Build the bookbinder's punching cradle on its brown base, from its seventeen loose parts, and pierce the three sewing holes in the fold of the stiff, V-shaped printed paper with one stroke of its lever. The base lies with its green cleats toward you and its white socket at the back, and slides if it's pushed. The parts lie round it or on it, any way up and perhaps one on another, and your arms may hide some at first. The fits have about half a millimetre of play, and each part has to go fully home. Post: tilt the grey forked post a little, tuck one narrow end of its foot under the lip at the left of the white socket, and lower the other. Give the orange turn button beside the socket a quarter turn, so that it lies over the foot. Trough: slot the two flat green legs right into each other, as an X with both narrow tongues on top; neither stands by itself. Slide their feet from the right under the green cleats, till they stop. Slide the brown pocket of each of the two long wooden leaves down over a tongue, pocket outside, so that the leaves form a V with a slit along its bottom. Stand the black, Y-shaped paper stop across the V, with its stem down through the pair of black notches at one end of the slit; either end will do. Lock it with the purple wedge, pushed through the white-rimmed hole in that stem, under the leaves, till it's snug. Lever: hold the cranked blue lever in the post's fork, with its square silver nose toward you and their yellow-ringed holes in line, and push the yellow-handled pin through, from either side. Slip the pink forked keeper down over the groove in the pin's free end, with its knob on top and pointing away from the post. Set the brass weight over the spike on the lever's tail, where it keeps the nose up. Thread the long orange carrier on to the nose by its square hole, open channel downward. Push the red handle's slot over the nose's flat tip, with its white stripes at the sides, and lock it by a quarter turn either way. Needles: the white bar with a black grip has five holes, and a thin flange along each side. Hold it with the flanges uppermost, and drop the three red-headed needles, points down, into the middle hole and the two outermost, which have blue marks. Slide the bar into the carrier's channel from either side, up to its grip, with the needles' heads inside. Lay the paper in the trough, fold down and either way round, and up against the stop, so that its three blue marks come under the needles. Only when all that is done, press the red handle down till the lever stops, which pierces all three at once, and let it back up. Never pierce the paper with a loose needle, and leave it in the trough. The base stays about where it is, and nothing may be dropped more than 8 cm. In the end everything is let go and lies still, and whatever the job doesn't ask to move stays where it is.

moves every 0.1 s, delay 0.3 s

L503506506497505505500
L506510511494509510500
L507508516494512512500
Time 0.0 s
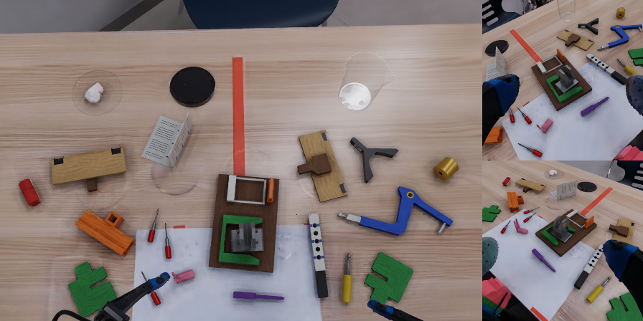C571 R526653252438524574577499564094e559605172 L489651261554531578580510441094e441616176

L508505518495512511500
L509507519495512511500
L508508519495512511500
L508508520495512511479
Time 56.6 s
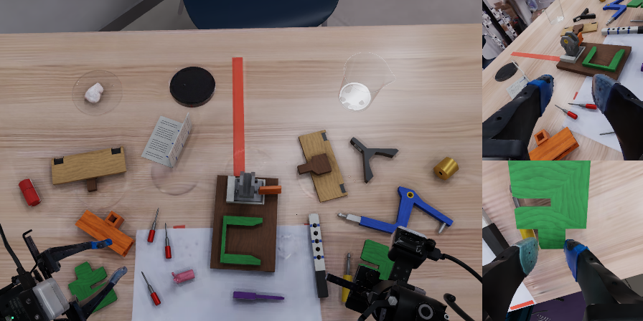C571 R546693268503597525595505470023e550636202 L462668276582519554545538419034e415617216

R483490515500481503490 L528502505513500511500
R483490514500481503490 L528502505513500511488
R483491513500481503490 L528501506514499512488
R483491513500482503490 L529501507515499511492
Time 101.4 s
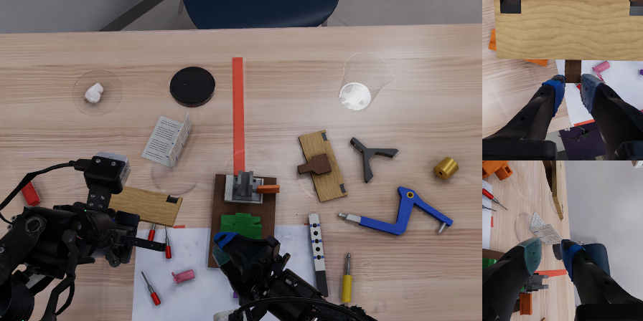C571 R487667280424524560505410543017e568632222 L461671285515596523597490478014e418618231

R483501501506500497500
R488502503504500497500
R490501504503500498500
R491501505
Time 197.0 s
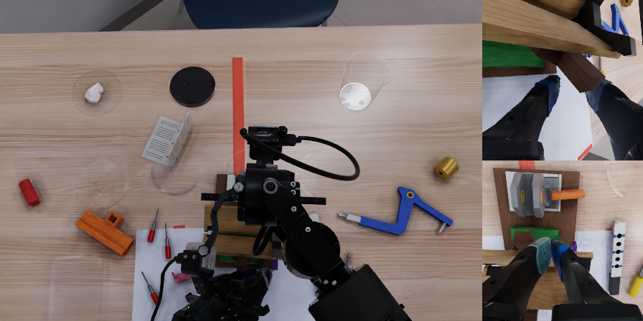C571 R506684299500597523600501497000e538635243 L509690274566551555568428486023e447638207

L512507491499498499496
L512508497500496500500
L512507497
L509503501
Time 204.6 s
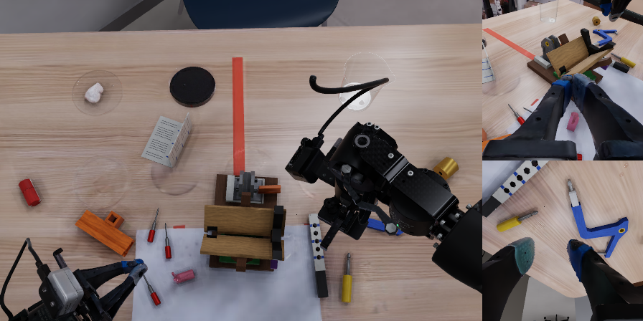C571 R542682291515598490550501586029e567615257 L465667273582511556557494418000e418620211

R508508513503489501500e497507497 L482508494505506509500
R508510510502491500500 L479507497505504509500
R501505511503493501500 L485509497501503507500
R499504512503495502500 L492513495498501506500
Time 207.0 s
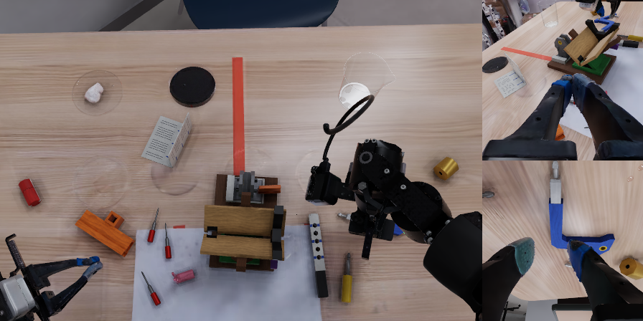C571 R552694293522597492526502597029e564619255 L454666273586512549548514413000e415617218

R503508500
R505514500500501500500
R506516497
R502511495
R502510495
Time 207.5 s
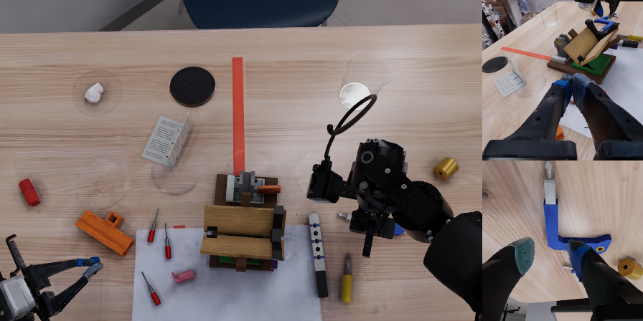C571 R553695294522597494527500596029e564620255 L454666273586512549548514413000e415617218

R501510496499500499500
R502510495
R501510495
R501507496
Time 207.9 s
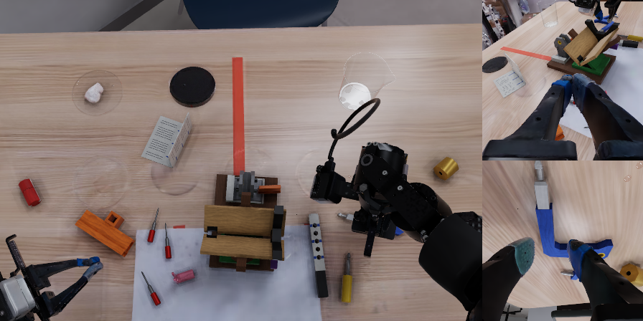C571 R554699294522597494528500596029e562621256 L454666273586512549548514413000e415617218

R501507496
R501509496
R501508495e495507496
R500505495e497506496
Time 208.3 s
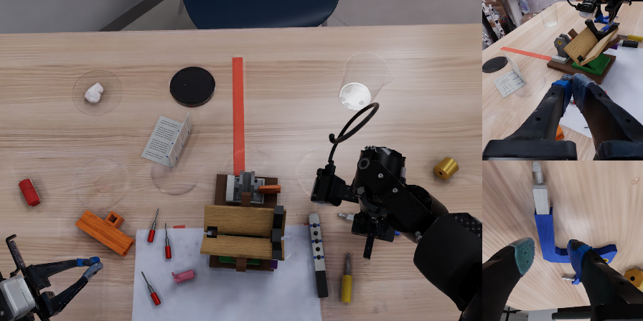C571 R555701294523597493529500596029e561621256 L454666273586512549548514413000e415617218

R498503495
R499502496499500500477
R500502496499500500477
R500502496498500500488
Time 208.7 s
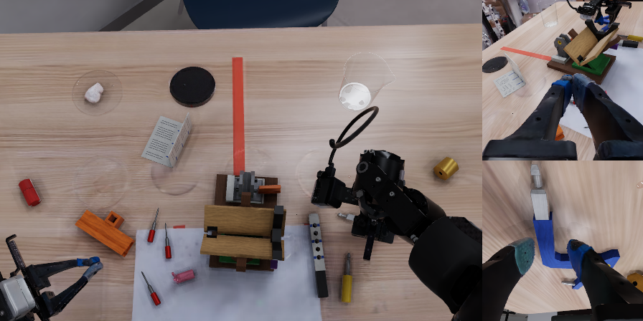C571 R555703294523597494528500596029e560623255 L454666273586512549548514413000e415617218

R500501497499500500494
R501501498499499500494
R500501498499500500494
hold
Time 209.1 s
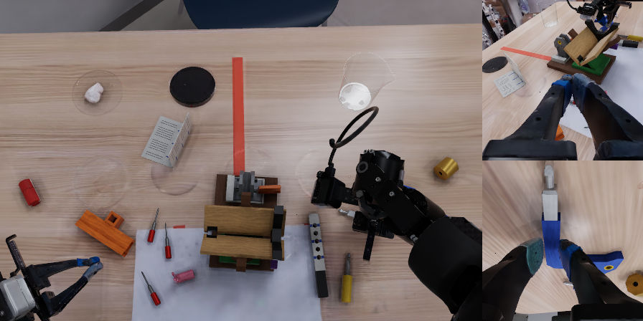C571 R555703294523597493528500596013e560623255 L454666273586512549548514413000e415617218

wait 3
R500487500 L505496503505505503500
R500474500 L510493506511509506500
R490469508502506505490 L512490509515510507500
R481470513502512509490 L512489510515510507500
R474472516502515511490 L512489509515511507500
R474474516502516510490 L512489510515511507500
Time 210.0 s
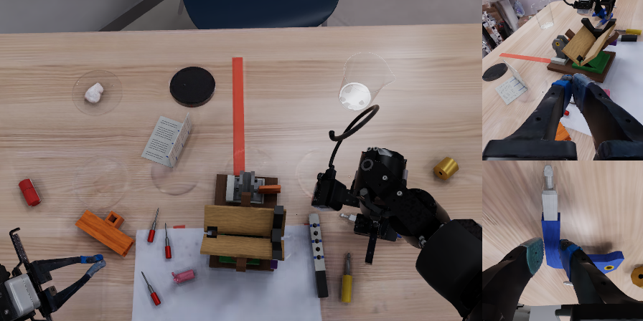C571 R554697291521597488531505595013e562622254 L456665275589514543538527412000e415616220

R473476515502516511490e502487511 L512489510515511507500
R470476515502515512490e502485512 L512489510515511507500
R475476516502514510490 L512489511515510507500
R478477514501516509490 L512490511515510508500
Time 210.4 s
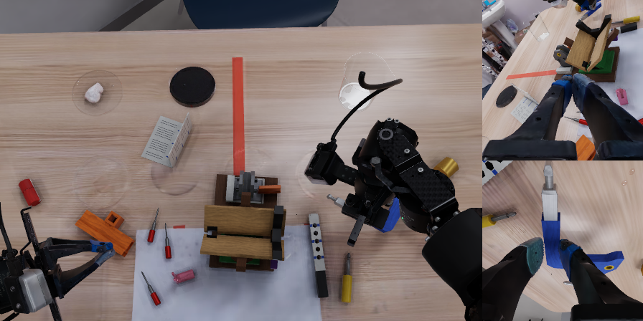C571 R545689294505599484548512587013e563620255 L459663277593517534523545414000e415616223

R475476513501516511490 L513490510515511508514
R473475514501515512490 L513489510516511507508
R472475514501515511490e501492505 L513489510516511507511
R472475513501516511490e501493505 L513490510515511507506
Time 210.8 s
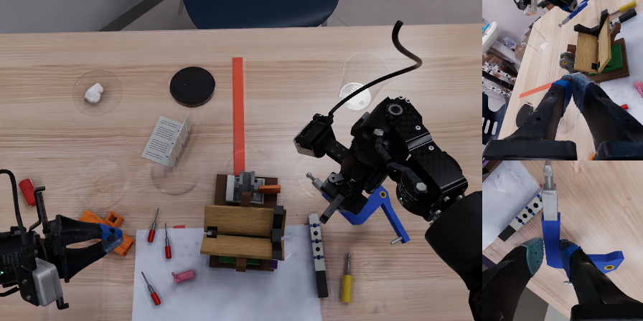C571 R533681297483597484566523572013e563617258 L463660281594524523502565424003e415615227

R473476513502515511490 L512489510515510507514
R474478512501516511490 L513489510515510507510
R474477513501516512490 L513489510515511507506
R473478511500516512490 L513490510515511507500
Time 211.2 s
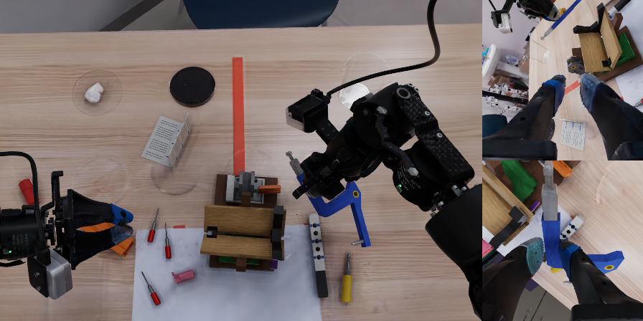C571 R522674300467594487574534558013e563616259 L466657284594530515486576437016e415614231

R473477511501516512490 L513489510515511507500
R472477510501515512490 L513489509515511507500
R472476510500515511490e489514495 L513489510516511507500
R472476510500515511490e485516494 L513489510516511507500
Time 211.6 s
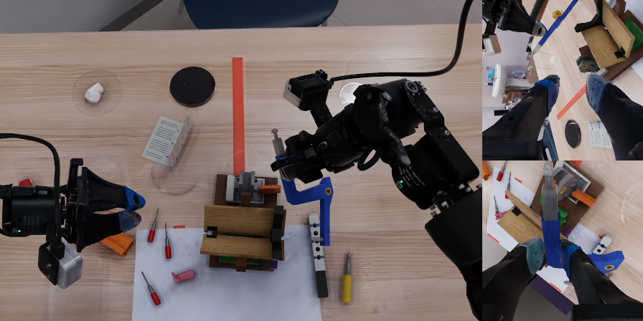C571 R513666304451587496579546539013e562617259 L469655287592539508468584455024e416613235

R470476509500515513490 L514489510515511507500
R472477510500515512490 L514489510515511507500
R474477510501515511490 L513489510515511508500
R475476509501515511490e480515492 L513489509515511508500
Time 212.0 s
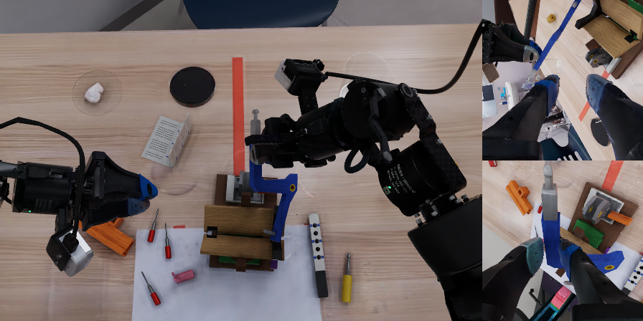C571 R502658307438579506578559521013e559621257 L472652291587548504453586478024e417612239

R486481506501510508490e483513493 L514489509516511507500
R495484503501505505490 L514489509516511507500
R504488501 L513489509515512507500
R507489500 L513489510515512507500
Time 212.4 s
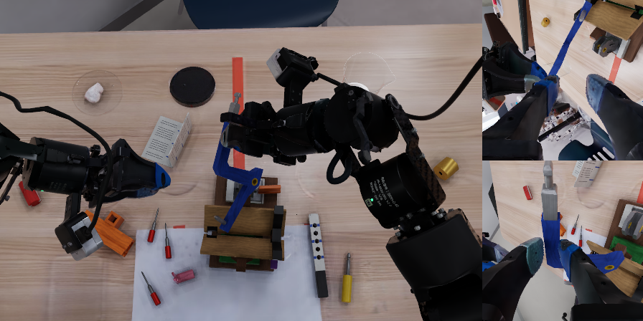C571 R491650310429568520570571505013e554626254 L476649295580560502440580505024e419610244

R507493501 L514489509514511507500e505489514
R504496502e496502499 L513490507513510506500e504488513
R502497502e495502500 L509492506510507505500
R500495502 L508495505507504503500
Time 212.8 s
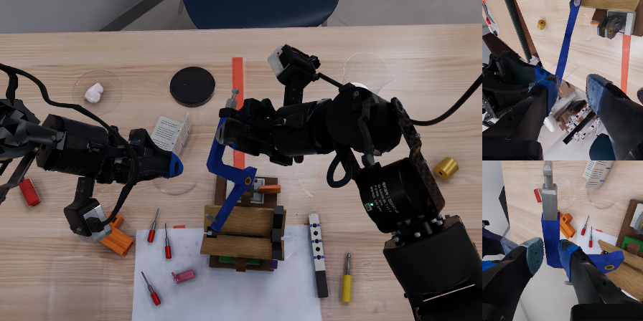C571 R492647310429567521569572504013e553627253 L479646299574567503435571526024e420609248

R500495502 L509500503505504502500
R500495502 L510502501504504502500
R500497502 L510502501503503502500
R501498502 L509502502503502501500
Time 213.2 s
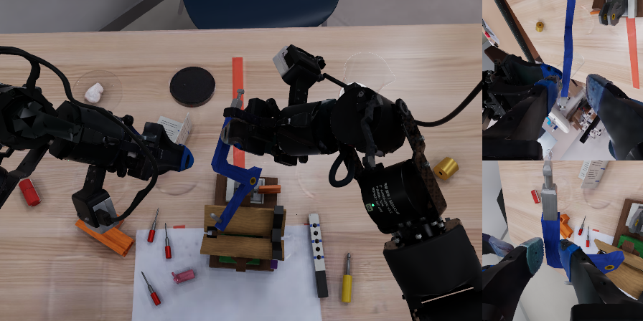C571 R493648310429568521570572503013e552628253 L482645301570571505433563540024e422606251

R500498501 L507501501
R500498501 L504501500e500495503
L502501499e500495502
hold
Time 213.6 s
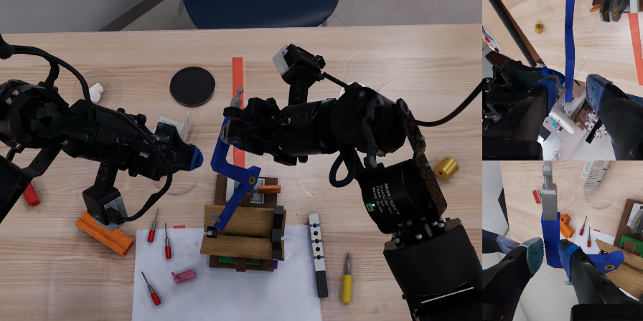C571 R493647310429567521569572503013e552628253 L485645302569572506433560543024e423606253

hold
hold
hold
L505506501
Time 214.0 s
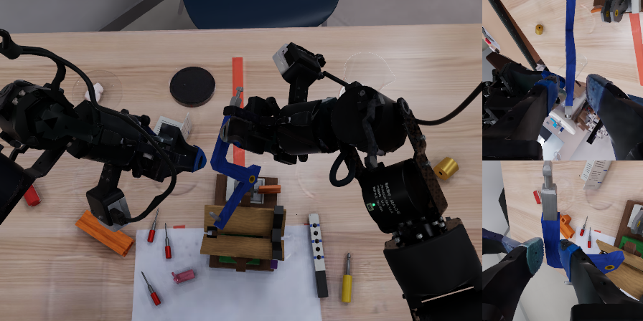C571 R493647310429567522569572504013e552628253 L485646302569572505433560544024e423605253

L509511501499500500500
L510513499
L507510498498501499500
L506508499
L506508500
L507508499
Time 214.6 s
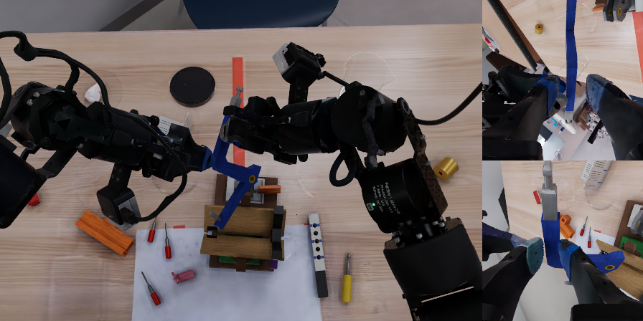C571 R493647310429567522569572504013e552628253 L488648303569572505434560544024e424606254

L506508498
L504506498
L504506499
L505507500
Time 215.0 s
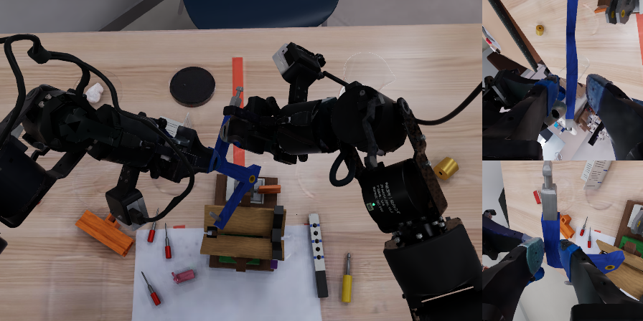C571 R493647310429567522569572504013e552628253 L490650303570571505434561544024e426607255

L504506499
L503504498
L501503499
L501503499499500501476
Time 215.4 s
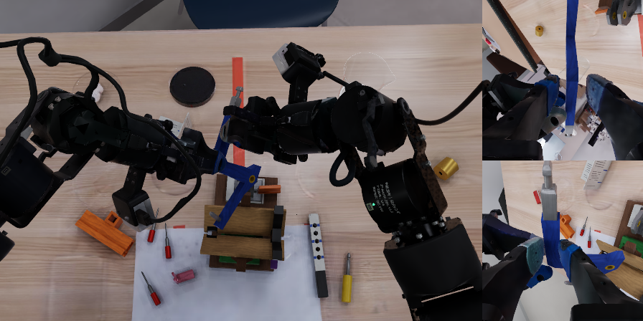C571 R493647310429567522569572504013e552628253 L491652303570572505434561544024e427608255

L501502499499500501476
L501502499499500500489
L500502499500500500491
L500501499500500500491
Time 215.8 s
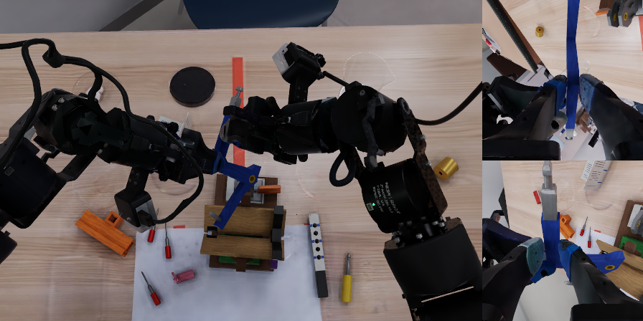C571 R493647310429567522569572504013e552628253 L492652303570572505434561544011e427608255

L500501499499500501491
hold
hold
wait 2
R500500500499500500514
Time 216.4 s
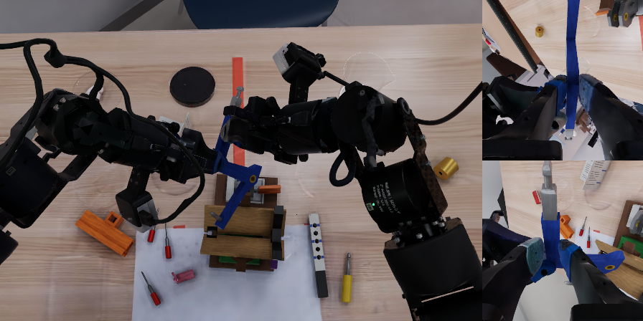C571 R494647311429567522570572504013e552628253 L492652303570572505434561544010e427608256

R500500500499500500514
R500500500500499500511
R500502499 L500498502
L500498502
hold
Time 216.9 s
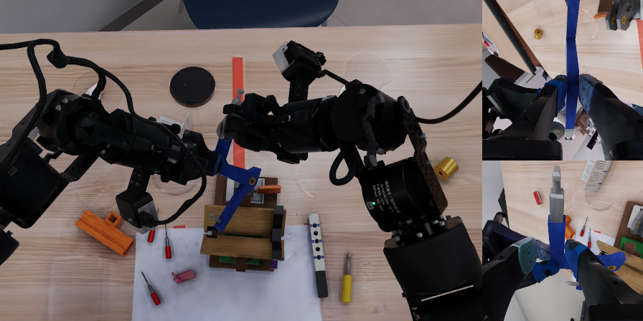C571 R493646311429567522569572504025e552627253 L492653302569573504433561543010e427608256

hold
R509492497
R518484495
R524494489504504496500
R525509482507506491500
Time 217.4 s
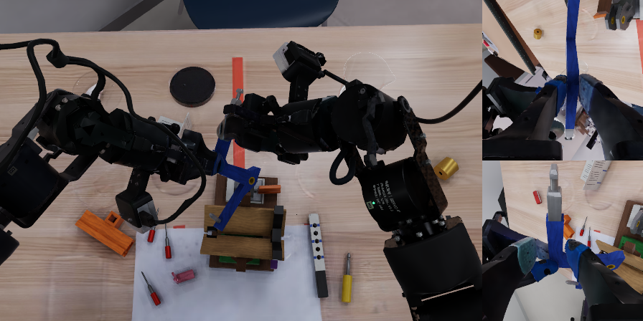C571 R493646310429567521569572504026e553628252 L491653302569573504433561543010e427608256

R518515479506504492500
R515518479506504492500
R516521478507505491500
R516523475506505490500
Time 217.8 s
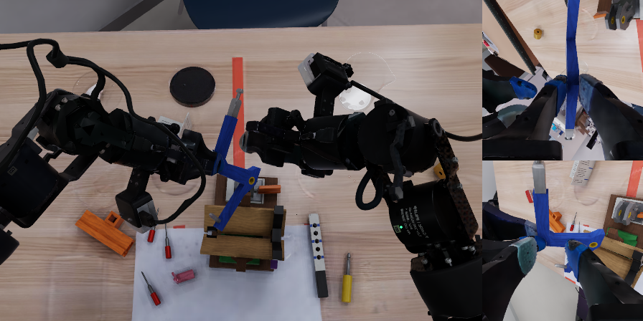C571 R502646304435571527574567505026e560629245 L491653302569572504433561543010e427608256

R516522474507505490500
R516523474508505490500
R515523473506505491500e502506458
R515523473506505491500e498505456
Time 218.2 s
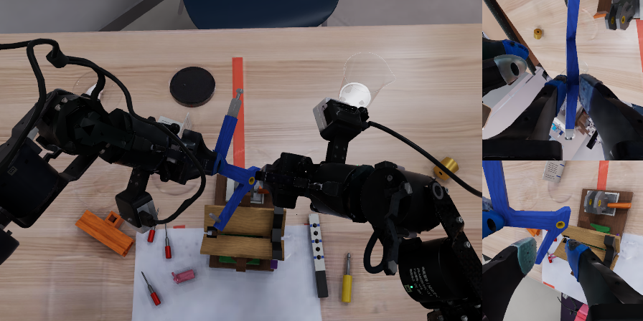C571 R509654297447575540583556505026e565632233 L491653302569572504433561543010e427608256

R515521474507505491500
R514521474506504492500
R515521474506504491500
R516523473506505490500e492493456
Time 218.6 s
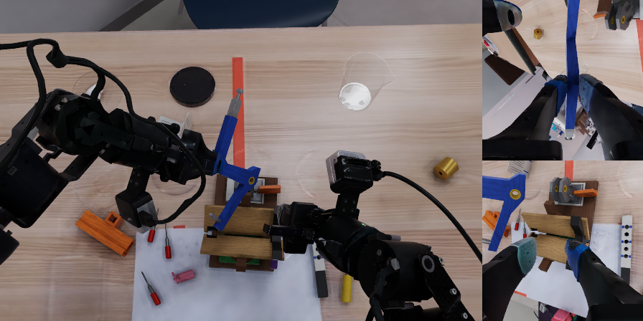C571 R515662288459577550589545504026e566633219 L491653302569572504433561543010e427608256

R514522473506504491500e487492457
R513522473505505492500
R517523474506506491500
R516524473505505491500
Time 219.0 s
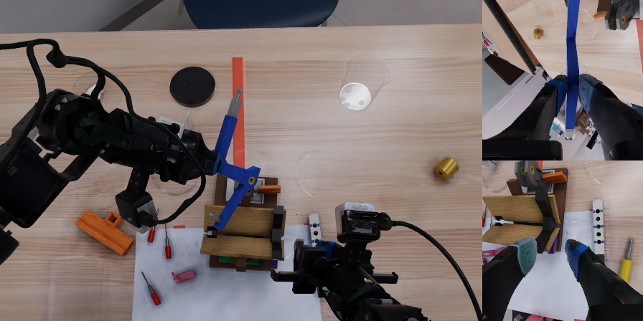C571 R521671279473575560595532502026e566630204 L491653302569572504433561543010e427608256

R514525471505505491500e484488470
R514525472506505491500e479489472
R515525472504506491500
R516522475504505491500
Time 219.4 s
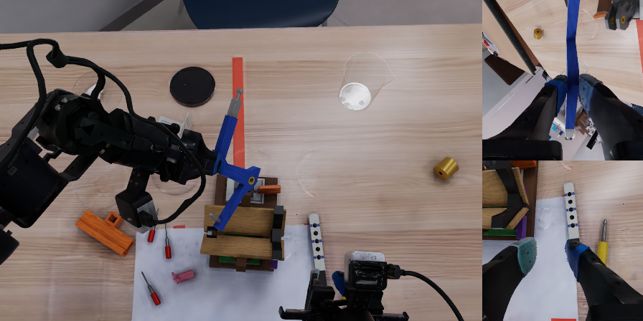C571 R528680270488570571598519498026e562625190 L491653302569572504433561543010e427608256

R513518479504504493500
R511516482503503494500
R509513486503502495500
R507510488502502495500e486499494
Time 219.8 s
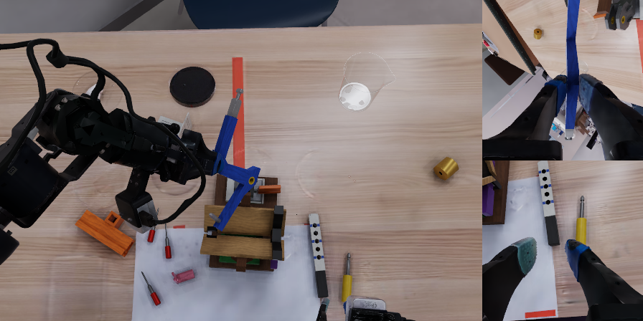C571 R534688261501565576599509491026e556623183 L491653302569572504433561543010e427608256

R505507491501501497500e488498494
R503506496501501499500
R505506500501501498500
R504507501501501498500
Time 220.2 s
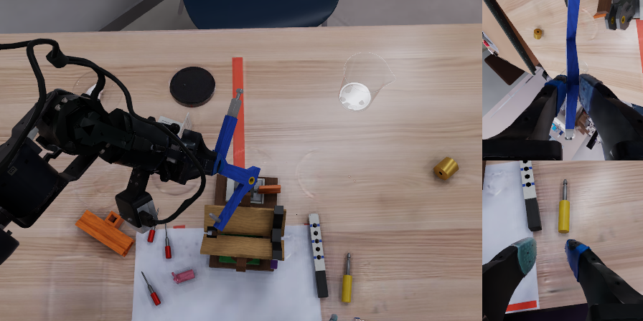C571 R536692256506562578599504489026e553623182 L491653302569572504433561543010e427608256

R504505503502501498500
R504506502502501498500
R503505502
R502503502
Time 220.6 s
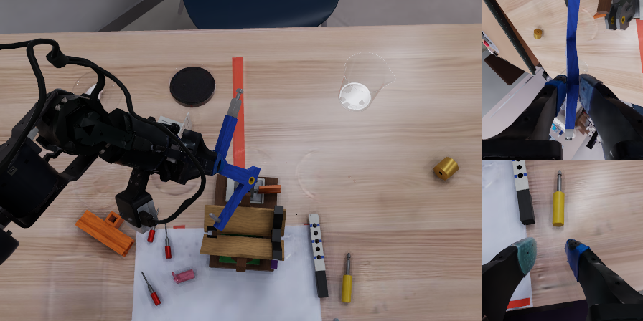C571 R538695256509562578599502488026e551623182 L491653302569572504433561543010e427608256

R501500502
R500498502
R500498502
R500498502
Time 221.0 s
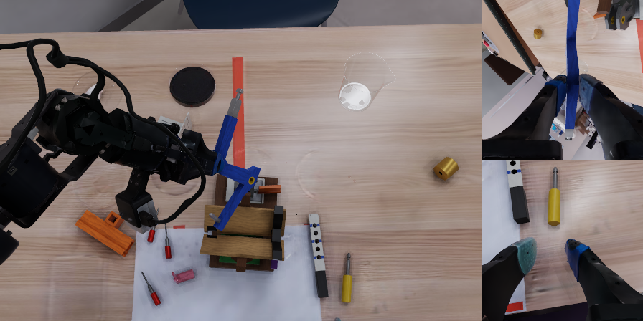C571 R539696256510561579599500487026e550625183 L491653302569572504433561543010e427608256

hold
R501504508
R502508513501501499500
R503510514
R501507507
R501506506
R501506505
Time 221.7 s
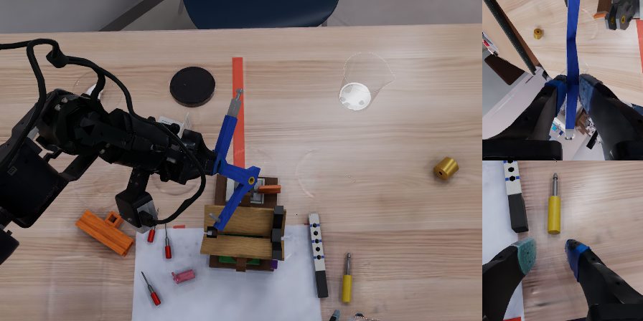C571 R539698260511559580599500487026e550627185 L491653302569572504433561543010e427608256

R501506506
R501506506
R501504504
R501504503
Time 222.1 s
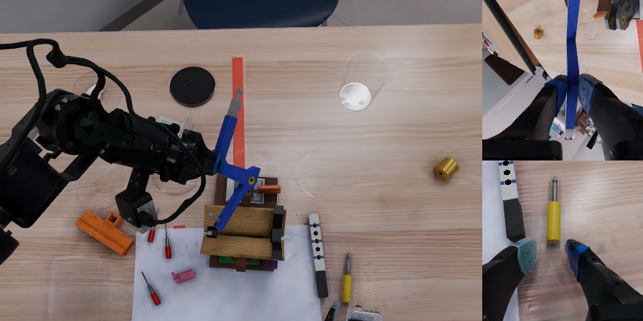C571 R539700263511559580599499487026e549629188 L491653302569572504433561543010e427608256

R501506503
R501505503
R501502502
hold
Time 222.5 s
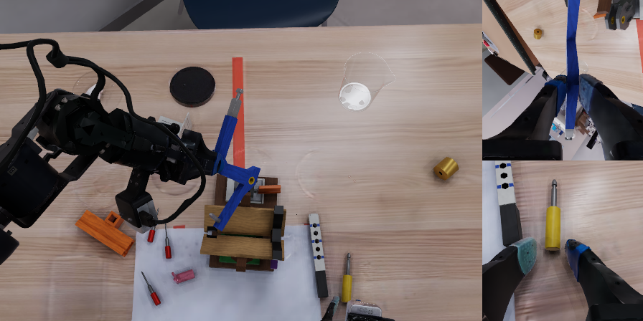C571 R540702265511559580599499487026e549630189 L491653302569572504433561543010e427608256

R500501499499500500480
R500501500499500500480
R500501499499500500491
R500501499500500500494
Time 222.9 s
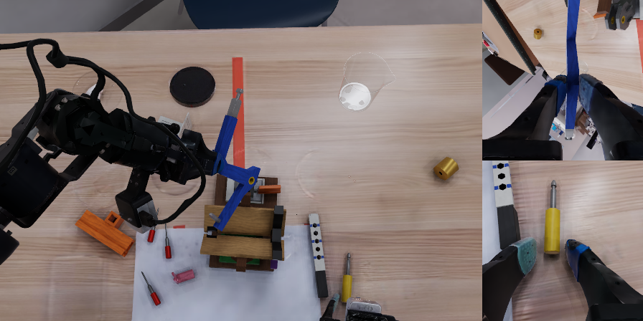C571 R540702265511559580599499487016e548631190 L491653302569572504433561543010e427608256

R500501499500500500494
R500501500500500500494e505500502
Re505500502
hold
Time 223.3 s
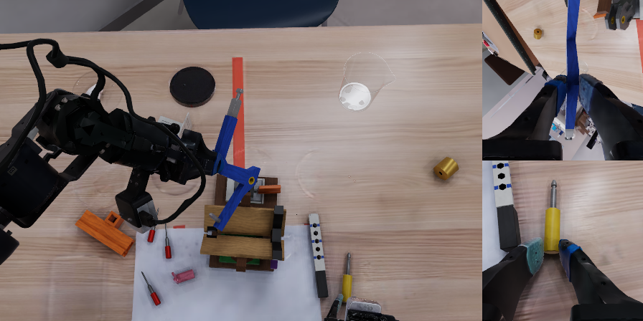C571 R540702265511559580599499487013e549631190 L491653302569572504433561543010e427608256

hold
hold
R501489499499499499490 L509489506501496492491
R500476499500498499490 L517477513502493485491
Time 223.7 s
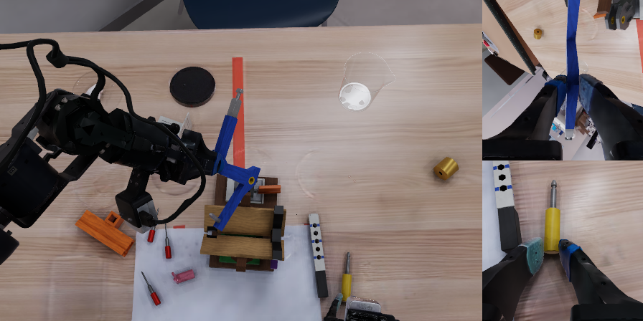C571 R540702266511559580599500486013e549631191 L491653302569572504433561543010e427608256

R497474508504492497490 L521472517502492482491
R493481515506486495490 L522473517501492482491
R493489518506483494490 L522473516501492482491
R492492520507482494490 L522473516501492483491
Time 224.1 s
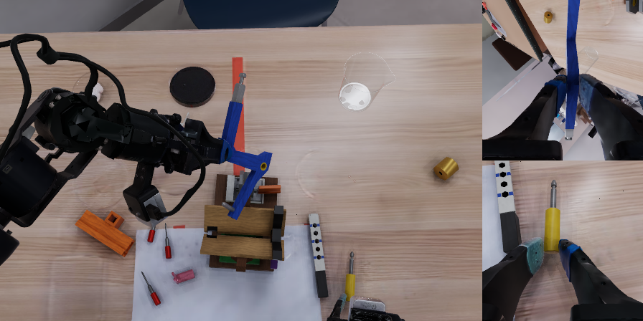C571 R540698266510559580599498489013e552629189 L495647306577563510439568541010e428609256

R493494520507483494490 L521473516501492483491
R494496518506483494490 L520473516501491482491
R494495518506483494490 L517474517500491482491
R494495518506483493490 L514476517499491483491
